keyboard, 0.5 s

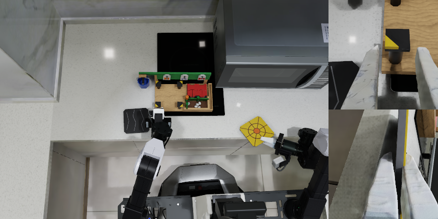R 428 1312 253, -87 31 37, -19 -92 33, 10. L -27 1262 371, -1 41 91, 100 3 -1, 30. Camera 1336, 0 96 28, 100 0 0

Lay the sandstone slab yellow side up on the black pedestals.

R> a1 r13 w2 x10 L> x1
